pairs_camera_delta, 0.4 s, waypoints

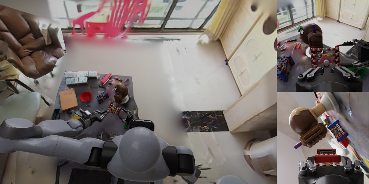R -144 153 1261, -75 -57 34, -40 80 46, 71. L -233 150 1200, 52 -21 83, 75 58 -32, 14. Camera 1291, 1 -52 -86

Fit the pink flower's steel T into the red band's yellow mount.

R: position x=+0 y=-2 z=-1 rotation rx=+0.1 ry=+0.0 rz=+0.3 grip=-17 | L: position x=+4 y=-3 z=+4 rotation rx=-0.3 ry=+0.3 rz=-0.8 grip=-14
